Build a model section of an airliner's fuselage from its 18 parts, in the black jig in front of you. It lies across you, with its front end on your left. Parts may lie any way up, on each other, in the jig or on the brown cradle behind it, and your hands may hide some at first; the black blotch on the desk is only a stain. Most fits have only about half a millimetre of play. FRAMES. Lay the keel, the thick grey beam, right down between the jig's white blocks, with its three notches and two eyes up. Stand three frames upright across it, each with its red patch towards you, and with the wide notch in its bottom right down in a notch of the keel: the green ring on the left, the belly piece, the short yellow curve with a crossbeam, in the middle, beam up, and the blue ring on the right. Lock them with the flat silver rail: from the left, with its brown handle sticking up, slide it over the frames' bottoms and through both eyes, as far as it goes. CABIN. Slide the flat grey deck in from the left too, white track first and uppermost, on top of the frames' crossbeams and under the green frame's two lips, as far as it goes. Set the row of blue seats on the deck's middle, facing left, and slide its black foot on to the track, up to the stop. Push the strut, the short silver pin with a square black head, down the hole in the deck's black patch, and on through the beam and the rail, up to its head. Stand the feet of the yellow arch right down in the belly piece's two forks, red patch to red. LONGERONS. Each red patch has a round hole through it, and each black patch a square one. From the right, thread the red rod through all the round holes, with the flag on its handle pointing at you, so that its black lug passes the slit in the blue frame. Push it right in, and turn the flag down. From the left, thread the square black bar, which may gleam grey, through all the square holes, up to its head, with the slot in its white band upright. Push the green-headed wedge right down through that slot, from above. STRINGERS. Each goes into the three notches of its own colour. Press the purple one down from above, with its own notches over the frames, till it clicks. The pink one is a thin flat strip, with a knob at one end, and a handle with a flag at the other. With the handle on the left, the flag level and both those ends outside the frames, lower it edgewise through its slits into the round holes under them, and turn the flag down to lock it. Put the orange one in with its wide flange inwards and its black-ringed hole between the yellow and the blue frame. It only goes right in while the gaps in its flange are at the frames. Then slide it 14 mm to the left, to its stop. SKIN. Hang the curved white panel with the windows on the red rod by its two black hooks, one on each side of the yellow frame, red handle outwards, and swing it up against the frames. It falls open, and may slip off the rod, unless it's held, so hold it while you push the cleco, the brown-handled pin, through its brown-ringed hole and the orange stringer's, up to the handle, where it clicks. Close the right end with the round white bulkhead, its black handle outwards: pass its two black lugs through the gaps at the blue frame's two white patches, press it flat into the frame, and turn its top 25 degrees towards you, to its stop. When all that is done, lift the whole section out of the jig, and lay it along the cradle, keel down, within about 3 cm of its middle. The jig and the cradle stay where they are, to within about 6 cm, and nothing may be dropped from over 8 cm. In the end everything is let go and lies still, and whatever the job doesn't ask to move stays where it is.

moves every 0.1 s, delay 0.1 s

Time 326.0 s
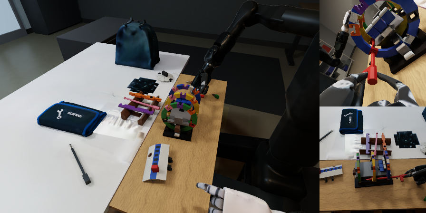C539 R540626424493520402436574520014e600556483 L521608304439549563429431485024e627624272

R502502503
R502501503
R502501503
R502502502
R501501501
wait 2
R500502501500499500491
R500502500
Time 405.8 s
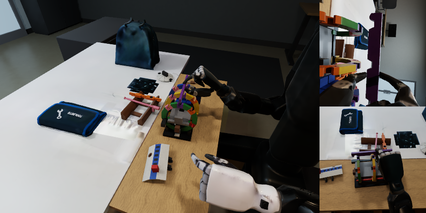C539 R520599397402519500481402499020e626633406 L522603320458535584414455476036e589584237

R501500502 L499511475485494509500e520498496
R500501502 L499508482490496506500e520504498
L499508484493496504500
L500508485493496504500
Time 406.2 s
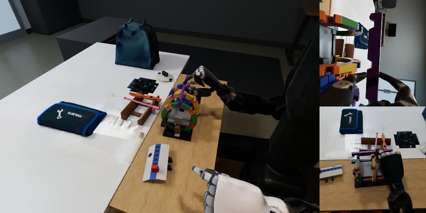C539 R520599397402519501481402499020e627633406 L521605312449543574422441480036e595583235

L499506487492497504500e517506501
L499504489494497504500e519509502
L500504491497497502500
L500505492497498502500
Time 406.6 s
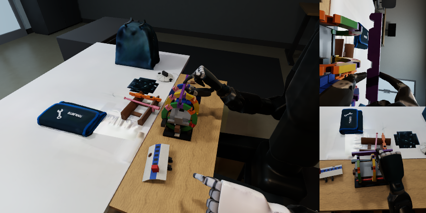C539 R520599397402519501481402499020e627633406 L521607308443547568426435483036e601585236

L500504492496498502500e514507502
L499504491495498503500e517510503
L500504491496497503500
L500503493498498501500
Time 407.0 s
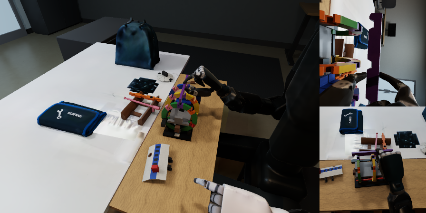C539 R520599397402519501481402499020e627633406 L521608305440549564429431486037e604587236

L500501497
hold
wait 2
R500501500
R500503501
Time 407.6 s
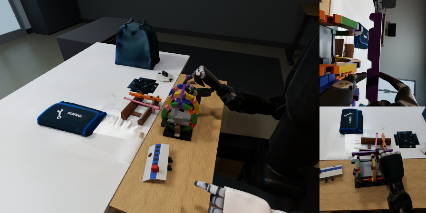C539 R520599397402518501482402499020e627633406 L521608304440549563429431486037e605587236

R500504501
R500504501
R500504501
R500504501
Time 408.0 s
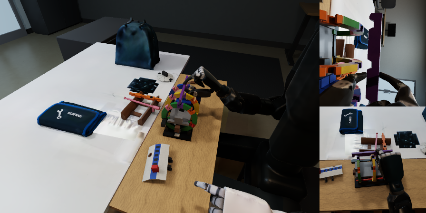C539 R520600397402518501482402500020e627633406 L521608304440549563429431486037e605587236

R500504501
R501503501
R501504500
R500504499
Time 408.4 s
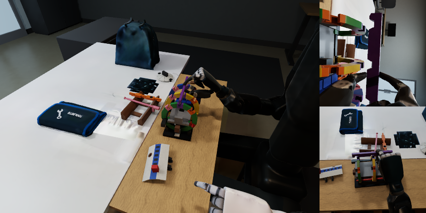C539 R520601397402518501482402500020e627633406 L521608304440549563429431486037e605587236

R500504499
R500504499
R500504499
R500504499
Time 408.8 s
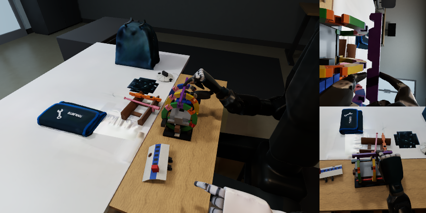C539 R520602397402518501482402500020e627633405 L521608304440549563429431486037e605587236

R500504499
R500504499
R500504499
R500504500
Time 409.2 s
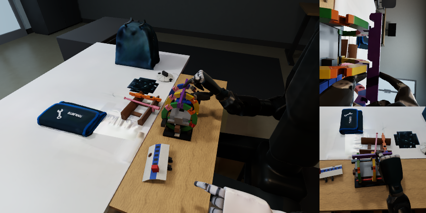C539 R520603397402518501482402500020e627633405 L521608304440549563429431486037e605587236

R500504500
R500504499
R500504499
R501504500
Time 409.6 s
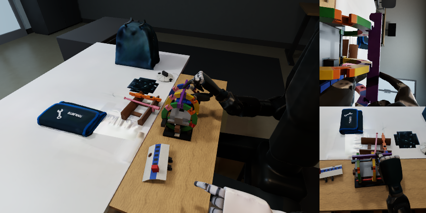C539 R520604397402518501482402500020e628633405 L521608304440549563429431486037e605587236

R501503500
R500502499
hold
hold
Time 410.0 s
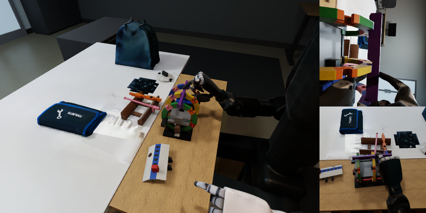C539 R520605397402518501482402500020e628633405 L521608304440549563429431486037e605587236

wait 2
R500501501
R500503502
R500504501
R499505501
R499506501
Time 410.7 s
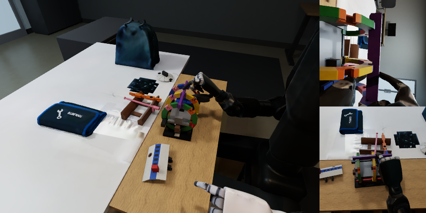C539 R520606397402518501482402500020e628633405 L521608304440549563429431486037e605587236

R499506501
R499507501
R499508500
R499509500
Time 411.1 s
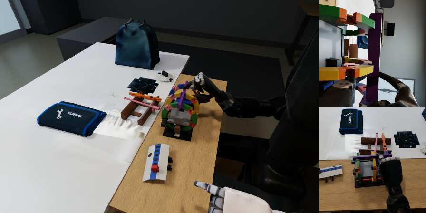C539 R520606397401516501484401500020e628633405 L521608304440549563429431486037e605587236

R499510500
R499511500
R499513500500500497490
R498514500500500497490
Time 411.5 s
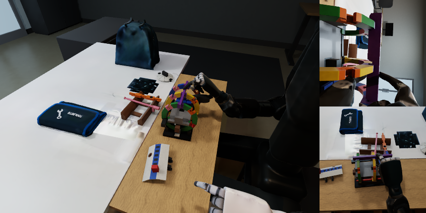C539 R520606397401514501486401500020e628633405 L521608304440549563429431486037e605587236

R498515500500500496490
R498516500500500496490
R498517500500500496490
R498518500500500495490
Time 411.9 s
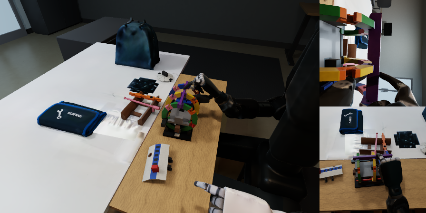C539 R520606397401513501487401500020e628633405 L521608304440549563429431486037e605587236

R498520500500500494490
R498521501500500494490
R499522500500500495490
R499523500501500494490
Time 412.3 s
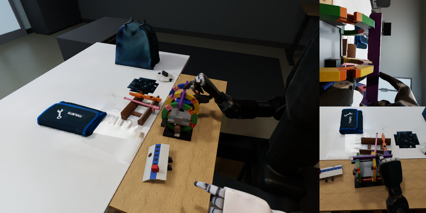C539 R520606397401512502488401501020e627633405 L521608304440549563429431486037e605587236

R498524500501500493490
R498524500500500493490
R498524501500499493490
R498524500501499493490
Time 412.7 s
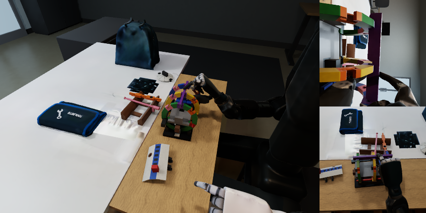C539 R520606397401511502489401501020e627633405 L521608304440549563429431486037e605587236

R498524500501500493490
R498524500501500493490
R498524501501500492490
R498524501501500492490
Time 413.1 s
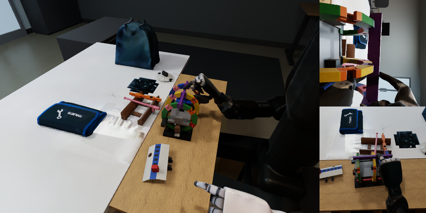C539 R520606397401511501489401501020e627633405 L521608304440549563429431486037e605587236

R498524501500500492490
R498524500501500493530
R499524500501500493530
R499523501500500493521
R499518502500500494505
R499518502500500494500
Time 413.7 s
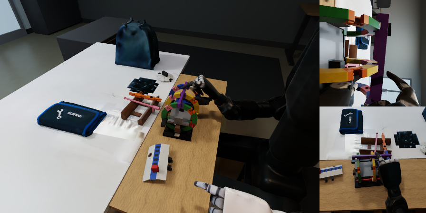C539 R520607397401512501488401500040e627633405 L521608304440549563429431486037e605587236

R499518502500500494500
R498517502500500494500
R498518502500500494500
R499518502500500494500
R499517502500500494500
R499518502500500494500
R499518502500500494500
R499517502500500494500
R499517502500500494500
R499517502500500494500
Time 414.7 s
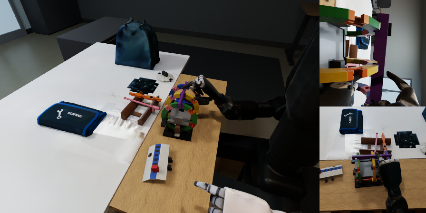C539 R520607397401513501487401500040e628633405 L521608304440549563429431486037e605587236

R512517501500500494500
R525516501500500493500
R528511501502498490460
R523504499504496487460
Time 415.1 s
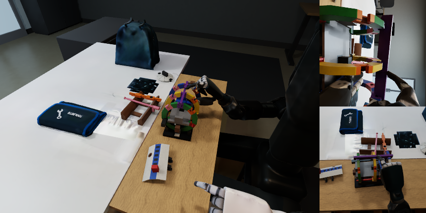C539 R526611397402521500479402500019e633634406 L521608304440549563429431486037e605587236

R510496499505494485484
R500489498506493485500
R494486498507492485500
R491482498507492486500
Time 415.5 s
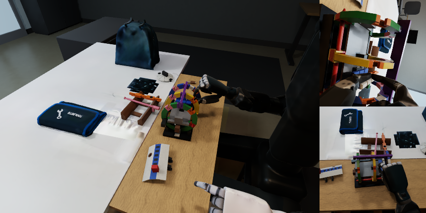C539 R528612396411545494455411491000e635634411 L521608304440549563429431486037e605587236

R489480499507492486500
R488480498507492486500
R488479499507492487500
R488478499507492487500
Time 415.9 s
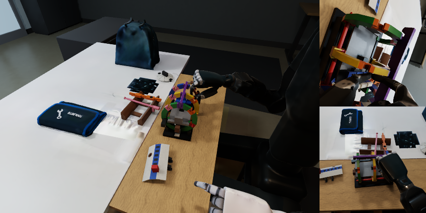C539 R525609395424564489438424481000e625632418 L521608304440549563429431486037e605587236

R487478499507492487500
R486477499507492487500
R486477499508492487500
R485478499508492486500
